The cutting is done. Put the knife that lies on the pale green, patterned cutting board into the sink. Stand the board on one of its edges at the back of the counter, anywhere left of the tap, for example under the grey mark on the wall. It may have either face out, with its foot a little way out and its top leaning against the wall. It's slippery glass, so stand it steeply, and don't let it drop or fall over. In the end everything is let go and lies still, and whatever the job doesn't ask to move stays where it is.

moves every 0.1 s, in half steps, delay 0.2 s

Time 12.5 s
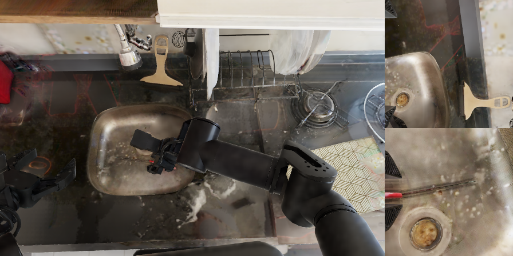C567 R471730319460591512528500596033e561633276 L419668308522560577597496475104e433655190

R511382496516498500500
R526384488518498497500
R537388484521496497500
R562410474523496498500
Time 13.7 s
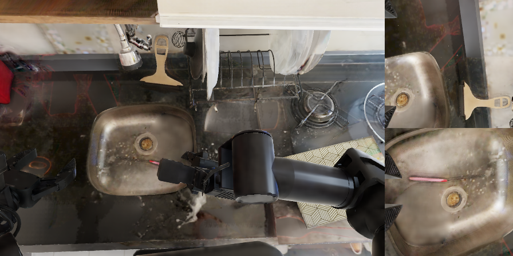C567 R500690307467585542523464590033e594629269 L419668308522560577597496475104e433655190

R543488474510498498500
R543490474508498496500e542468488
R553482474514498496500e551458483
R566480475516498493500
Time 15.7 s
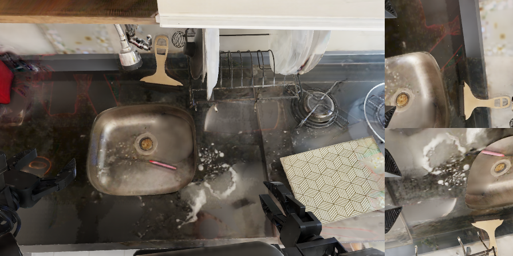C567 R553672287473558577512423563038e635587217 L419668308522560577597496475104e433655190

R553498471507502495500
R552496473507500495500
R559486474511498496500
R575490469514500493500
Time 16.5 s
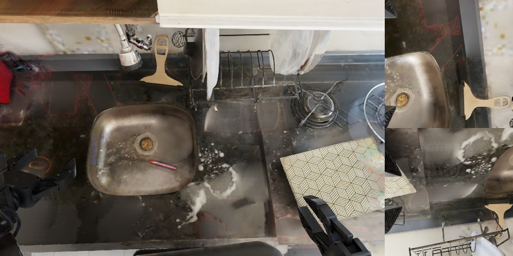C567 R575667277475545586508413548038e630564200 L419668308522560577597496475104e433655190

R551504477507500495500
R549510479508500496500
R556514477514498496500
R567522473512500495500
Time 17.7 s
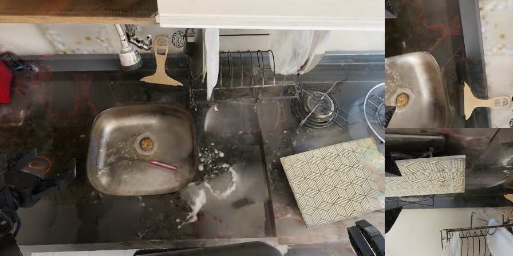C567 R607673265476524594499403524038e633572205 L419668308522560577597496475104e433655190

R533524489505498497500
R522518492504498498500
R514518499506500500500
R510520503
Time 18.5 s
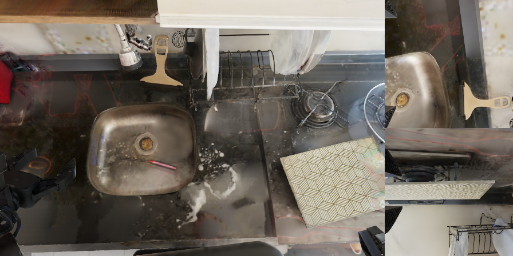C567 R618682263476516596497401516038e635586213 L419668308522560577597496475104e433655190

R505510504
R502512504
R503508503503500500500
hold
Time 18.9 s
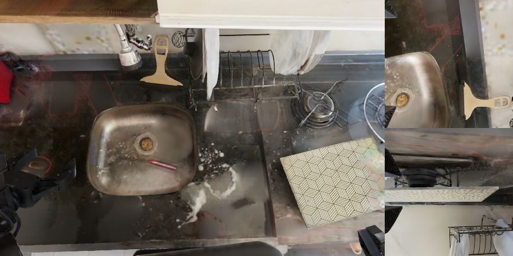C567 R619684264476515596497401515038e635589215 L419668308522560577597496475104e433655190

hold
hold
hold
R493504523504500501500
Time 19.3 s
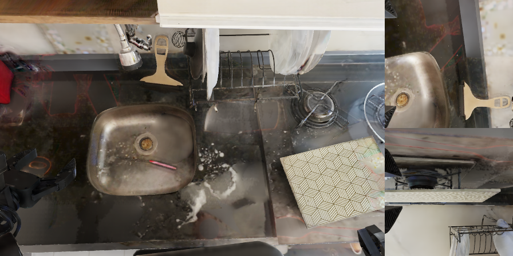C567 R620685264476514596497401513038e635591217 L419668308522560577597496475104e433655190

R486506548509500502500
R482504561513498503495
R484502560515498504495
R486502554515500504493
R487500547515500504495
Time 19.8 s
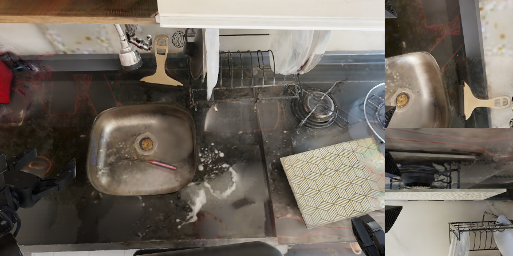C567 R617686272475508597498400508036e634595220 L419668308522560577597496475104e433655190

R493502523509500502467
R499504502504500501469
R500504494500500500480
R500502494
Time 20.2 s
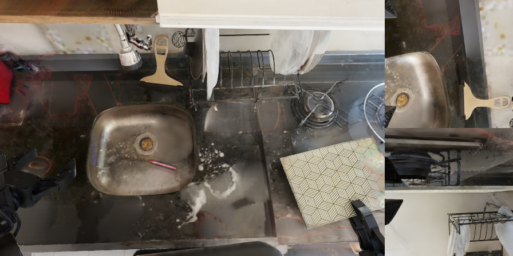C567 R615686280475500597500400500012e634599222 L419668308522560577597496475104e433655190

hold
hold
R499488502
R499476502
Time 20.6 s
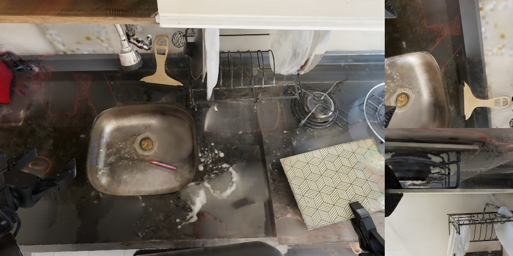C567 R615686280475500597500400500004e634599221 L419668308522560577597496475104e433655190

R497466503
R494458508
R491456514
R489454517
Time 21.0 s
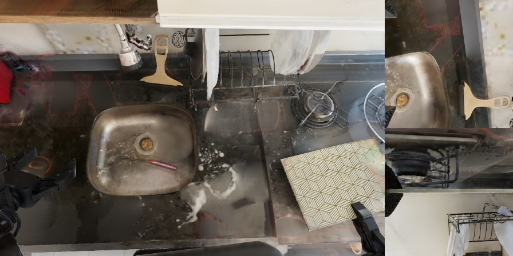C567 R615683279475502597499400502004e634595220 L419668308522560577597496475104e433655190

R491468514
R497482510
R499490507
R499490507
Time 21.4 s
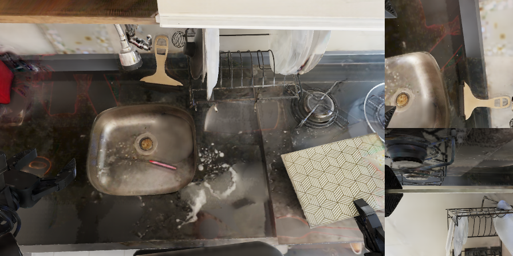C567 R613677280475502597499400502004e635589219 L419668308522560577597496475104e433655190

R499490507
R499490507
R498492506
R497494503
hold
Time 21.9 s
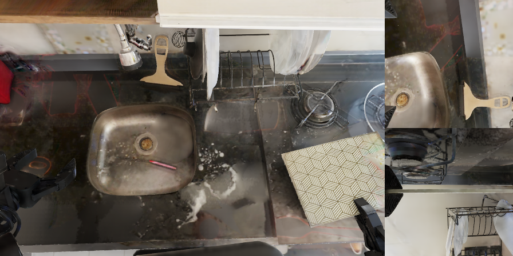C567 R614677281475501597499400501004e635589219 L419668308522560577597496475104e433655190

hold
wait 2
R480498499500490500497 L508500496507506504500
R461494496500480500497 L518500491515514507500
R453494497500474500497 L522512480518518510500
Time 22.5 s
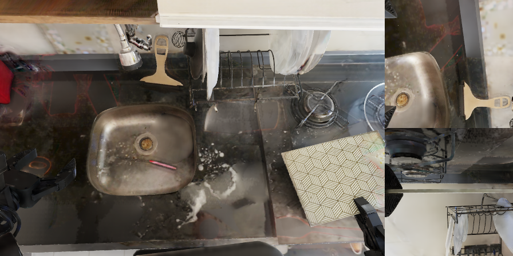C567 R612676281474501596500400501004e635589219 L420668308523559577596498473104e434655189

R451494496500472500497 L526514475519522511500e507458417
R449494496500472500497 L526518472521522510500e487452416
R450494497501474498497 L522520471520522514500
R449492499501474498497 L525520471518522513500
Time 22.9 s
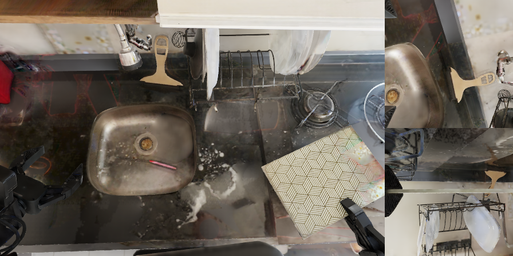C567 R601674279455500589500400500004e635588219 L426666307531547583591511460104e438650177

R447494497498472499497 L528514476521522512500e467462459
R446492499500472500497 L529514478522522511500e450462466
R446492502500472500497 L530520473520526514500
R445494503500472500497 L531516476521524512500
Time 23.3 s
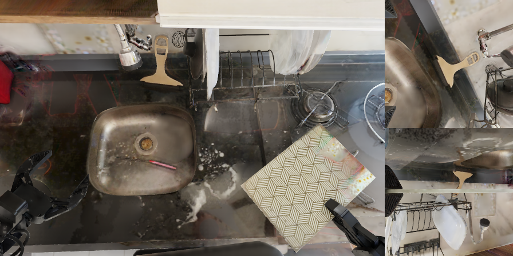C567 R590673278437500578500400500004e635587220 L431666303541535584581528449104e434643168

R445494506500472500497 L530512480522524511500e448482500
R443496509500472500497 L530512483524524512500e437482507
R440496512503474500497 L531514479521526515500
R440496512503474500497 L530510480522524514500
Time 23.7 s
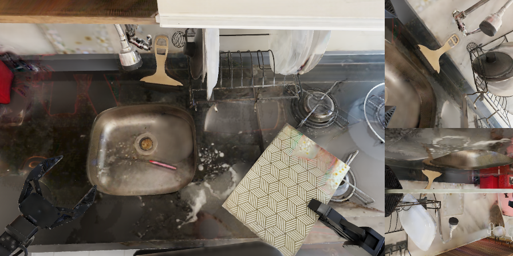C567 R578672278422501562500400501004e635587221 L438667299553524582568546443104e426640167

R442496513500474500497 L529506485524524512500
R442496516500476500497 L529506488524524512500e470512535
R440496518502476501497 L529504488525524513500e471514538
R439496519502474501497 L530504486525524513500
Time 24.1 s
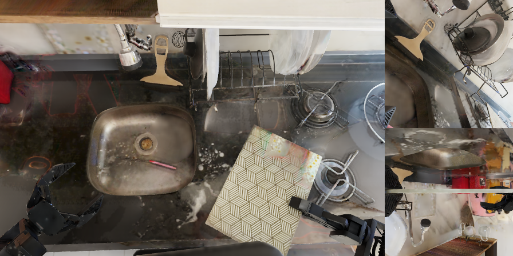C567 R565671279411501545499400500004e635591224 L444669295565516574552562441104e419641171

R438498521502474501497 L529502488525524513500
R438496524502476501497 L527502489527524512500
R435498524500476503497 L526500491527524512500
R434498525502476501497 L526500491525524513500
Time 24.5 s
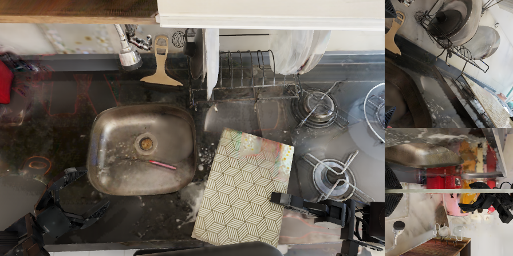C567 R553671281404501527499400500004e633597229 L451669291576510564534577447104e415644180

R433498527502474501497 L526500491527522512500
R434496525502474501497e471558544 L527500489527522512500
R433496527502476501497e464558546 L529498490527524512500
R433494527499478504497 L528496492527524512500
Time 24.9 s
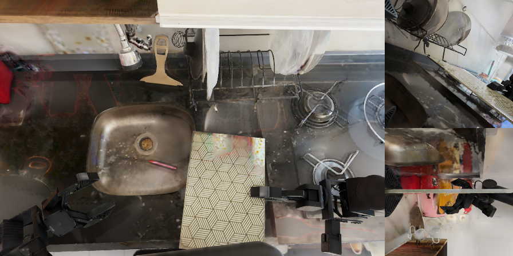C567 R540672284400501507499400500004e629606238 L457670287586507551518589458104e413648190

R434498523500476503497 L526498494525522511500
R456494521502486501497 L516496500516512506500e481496526
R465492517500488503497 L514496496516514509500
R463498513499486502497 L525500489519518511500
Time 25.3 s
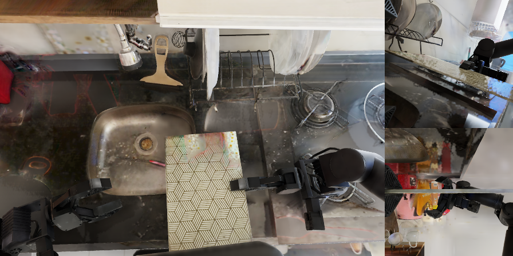C567 R528672288400501490499400500004e622615248 L463670284592507538505596472104e411650199

R463494510499490504497 L518496491516516509500
R482494506 L519498496515514507460e476488519
R494498500 L521500497515514507460
R496498499 L520496498513514506462
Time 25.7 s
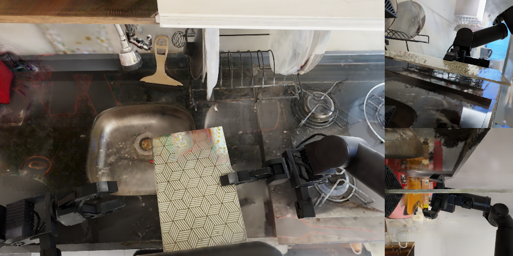C567 R523672290401501483500400499004e617618254 L467671283595508529497598483101e406647202

R496498499 L518496500510510506479
R496498499 L513498500507508504493
L511500499506506502476e479486506
L511498499506506502477e475482505
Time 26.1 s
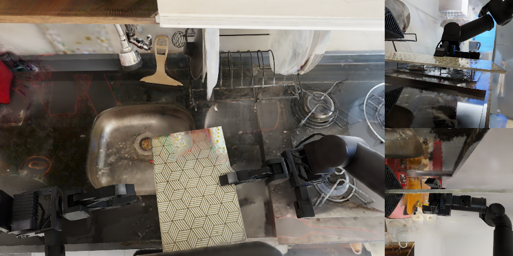C567 R522672290401500483500400499004e616619254 L471671283597510522491599491062e404647206

L511502493506508505483
L511502496506506505494
L510498501506506502500e478484508
L508498499e478482505
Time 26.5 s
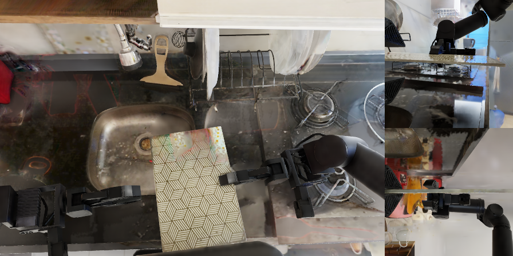C567 R522671290401500483500400500004e616619254 L473671282598512519489599496040e401645207

L501504496
hold
hold
hold
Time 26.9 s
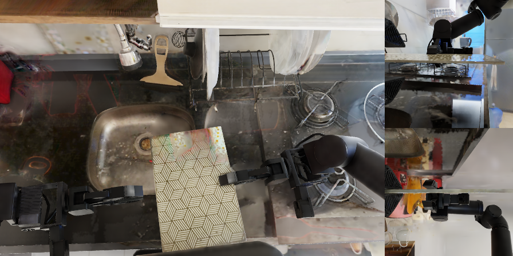C567 R522671290401500483500400500004e616619254 L474671282598512517488599498039e399643208

L523500504502500494494
L542502506503500490494
L537498503501500490495e497498503
L530496505501500493493e482486506
L528506498501502496494
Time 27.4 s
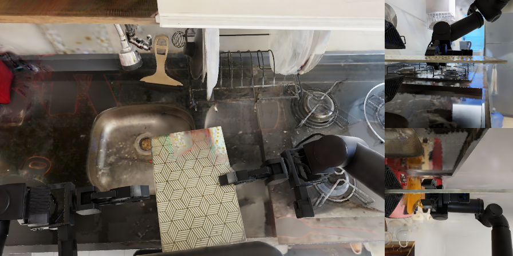C567 R522671290401500483500400500004e616619254 L478671283598507517493600499035e401645208

L528502500
L521498502501500496500e492494506
L516498503501500496495e485490508
L514502496500502497495
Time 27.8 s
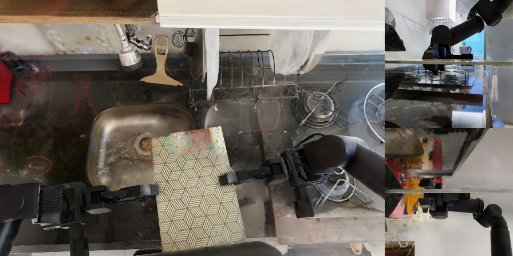C567 R522671290401500483500400500004e616619254 L484671284598504518496600500029e400644209

L513500500
L513500503
L512500505
L510500503e495496506
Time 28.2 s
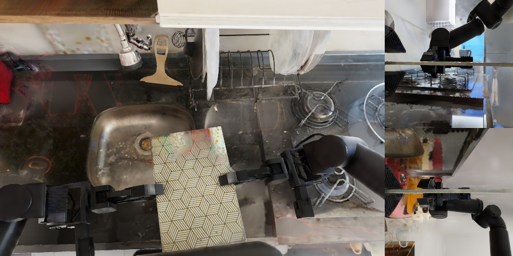C567 R522671290401500483500400500004e616619254 L486671284599502517498600500025e399643210

L510500503500500497500e494494508
L507500498501502498475
L503500500500500500475
L499500502500500500485
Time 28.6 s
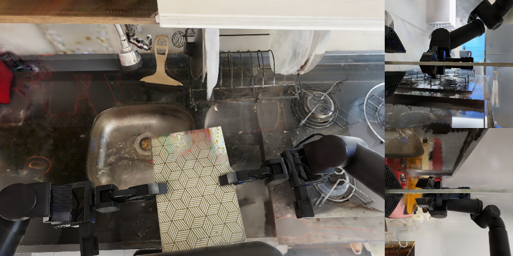C567 R522671290401500483500400500004e616619254 L489671285599501517499600500020e399643211

hold
hold
hold
hold
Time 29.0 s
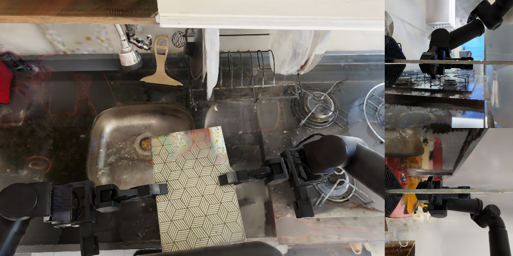C567 R522671291401500483501400500004e616619254 L489671285599501517499600500005e399643212

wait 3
R500502500500500497527
R500502500501500498527
R502498501500500500521
R503504503501500498507 L502492501
R503504503 L502492501
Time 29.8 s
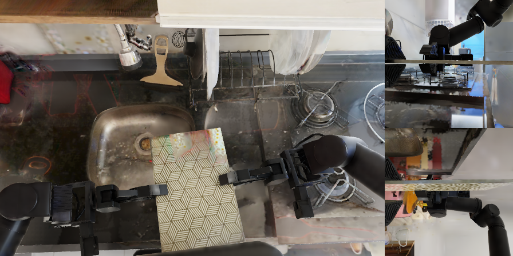C567 R522671290402499483501400500025e616619254 L488673285599502517498600500005e399643212

R503504503 L502492501
L502494501
L500496500
R519500503500500500507 L471496497500498500496
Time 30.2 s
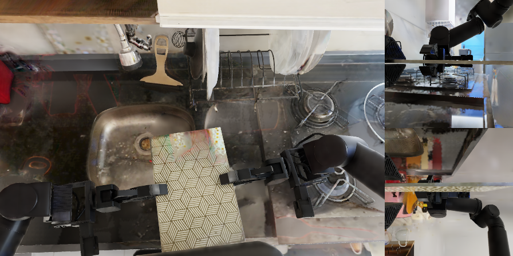C567 R522671290402500483500400500029e616619254 L488672285599501517498600500005e398643211

R535500506500500500507 L441496495
R529502506498500499506 L449502496
R530496505498500499512 L452504514495488509496
R540490505500500500510 L443498528491480514496
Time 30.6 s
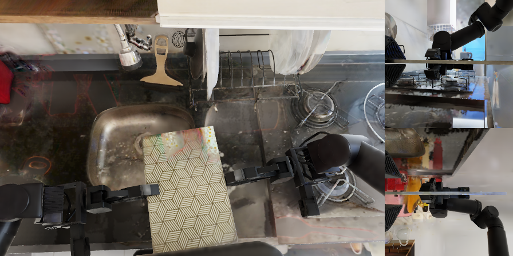C567 R526671291402500483500400499035e617618254 L482671284598500518500600501005e395640210

R545490506500500500507 L437496531493480515496e465460473
R535490506498500499507 L440498528493480515496
R527490505498500499506 L439498529490478515496
R521492502 L443498528491480514496
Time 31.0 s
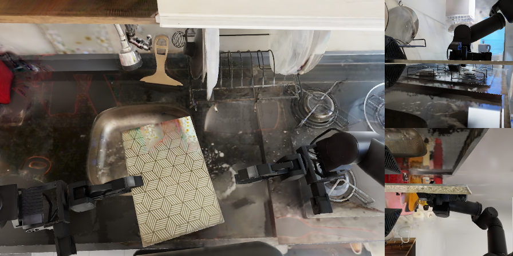C567 R533669293402500483501400499045e618615254 L471669290595509530492600495005e390635206

R511498499 L442498525493480515496
R504500498 L439496529493478515496
L443496528492480512496
L446496527491482514496
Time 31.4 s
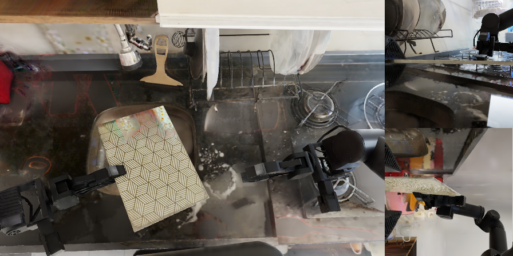C567 R537667293402500483500400499050e619614254 L459668297588520544485598487005e386628201

L441494529490480515496
L444494529494480513496
L444496529494480513496
L442494532490478515496
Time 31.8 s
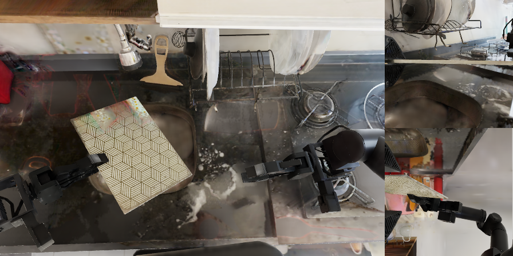C567 R537667293402500483500400500050e619614254 L448666304578530555479595479005e384623197

L447490531492480512496
L452492532492480512496
L445496540488476514496
L455492535492480512496
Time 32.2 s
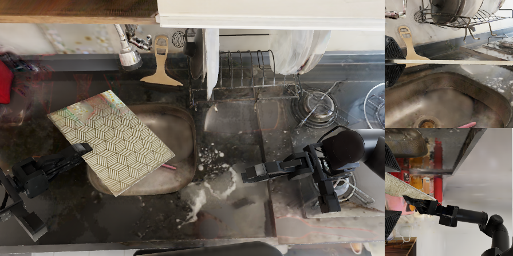C567 R537667293402500483500400500050e619614254 L437665311565540564475592469005e383621193

L462492536492480509496
L457494545488474511496
L465492538492480509496
L474490541492482506496
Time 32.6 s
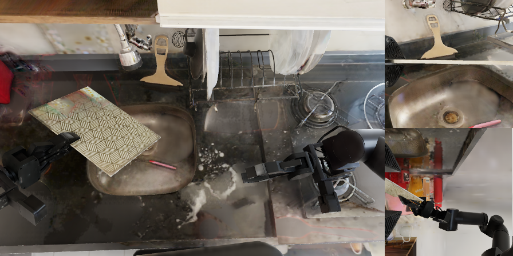C567 R537667293402500483500400500050e619614254 L427665319550550571475586457005e383620193

L466496553487474510496
L475492539492482509496
L488488542492484506496
L476498556486474507496
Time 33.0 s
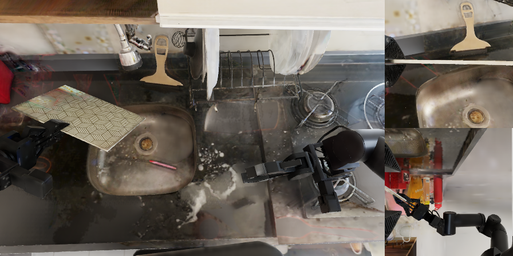C567 R537667293402500483500400500050e619614254 L419665327534558573480581445005e382621197

L469490571487470510496
L479484568488474508497e483484585
L487480549495486506496e488486561
L485478542496488507496
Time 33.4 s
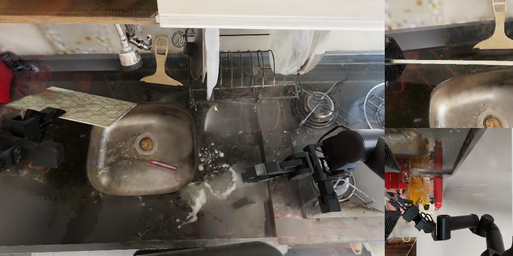C567 R537667293402500483500400500050e619614254 L414667337518568571490573432005e381621207

L476488540494484508496
L478484542495484506496
L483480538498488506496
L487482528499492504496
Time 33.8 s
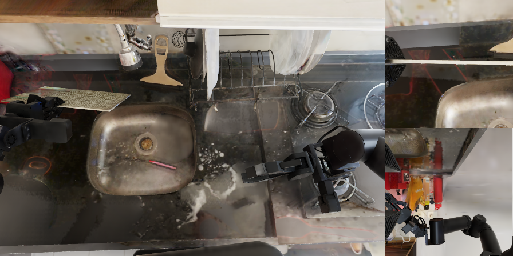C567 R537667293402500483500400500050e619614254 L411667344508573567496568427005e380621218

L486484522499492504496
L485488521499492504496
L486490520500494503496
L486488517502494504496
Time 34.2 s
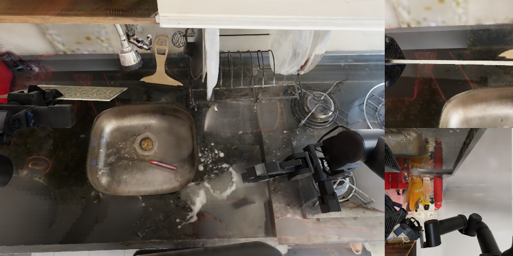C567 R537667293402500483500400500050e619614254 L410666348503576565500565424005e382623224

L484490516500494506496
L487492515499494504496
L486490514499494504496
L488488511
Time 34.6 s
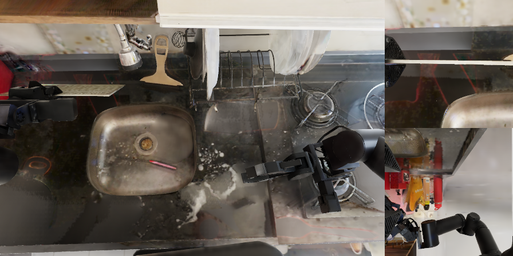C567 R537667293402500483500400500050e619614254 L409666351500577564502564423005e383624228

L489490509
L488492505
L489492504
L489492504
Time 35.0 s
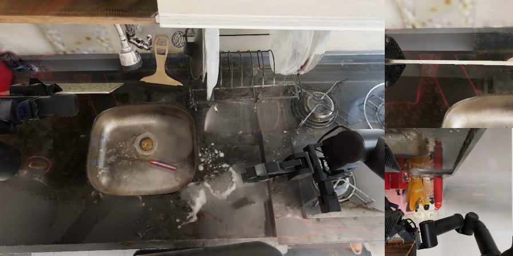C567 R537667293402500483500400500050e619614254 L409666352499577564503564423005e384625229

L489492504
L492494504
L493494502
L496496502
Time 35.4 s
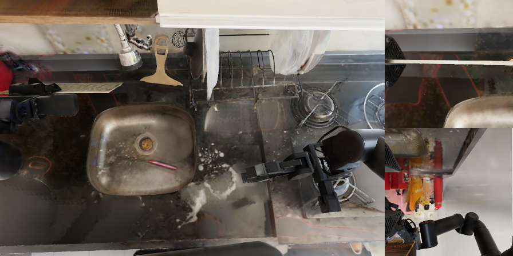C567 R537667293402500483500400500050e619614254 L408666352498577564502564423005e384625230

hold
hold
hold
hold
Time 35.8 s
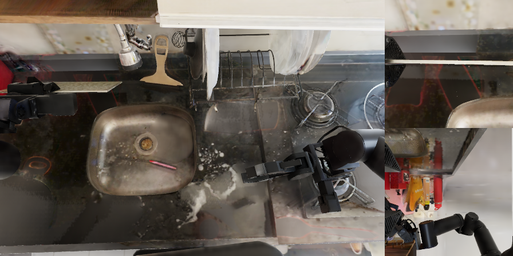C567 R537667293402500483500400500050e619614254 L408665352498577564502564423005e384625230

L499510523
L500520547
L501524561
L504522566
L502518557
L505514544
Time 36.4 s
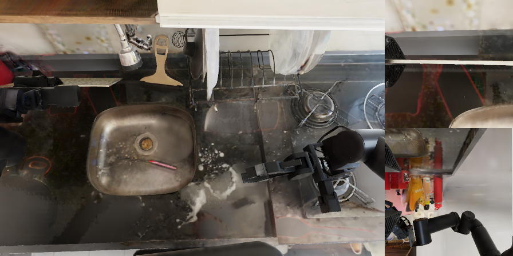C567 R537667293402500483500400500050e619614254 L407670361497577564502564423005e388627236

L505510528
L504510517
L504506508501500498514
L503502503500500497506
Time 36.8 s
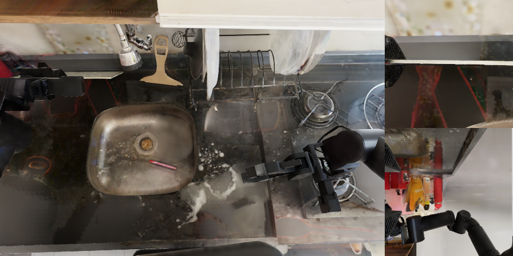C567 R537667293402500483500400500050e619614254 L406673368497577564502564423005e392629243

L506502500
L504506498
L505508497
L505508497
